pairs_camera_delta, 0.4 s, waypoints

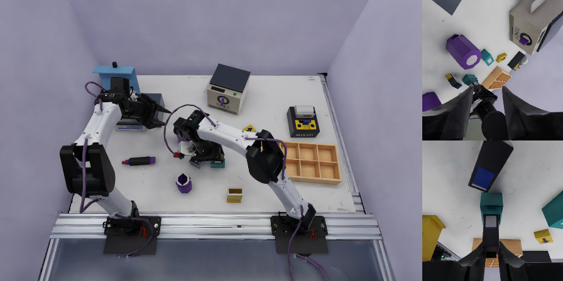R 35 65 965, 24 46 85, 1 -88 48, 20. L -178 -89 941, 56 1 83, 44 -85 -29, 47. Camera 957, -1 -47 -88

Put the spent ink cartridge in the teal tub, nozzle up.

R: position x=+0 y=+4 z=+14 rotation rx=+0.1 ry=-0.4 rz=-0.1 grip=-20 | L: position x=+0 y=+0 z=+0 grip=+1
